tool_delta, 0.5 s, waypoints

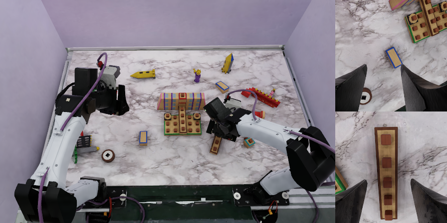R 224 904 418, 17 87 47, 94 0 -35, 64. L -164 736 443, 43 70 57, 90 -26 -36, 49. Camera 944, 0 87 50, 100 0 0

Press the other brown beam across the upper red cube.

R490498515500499500501 L500500500500500500501
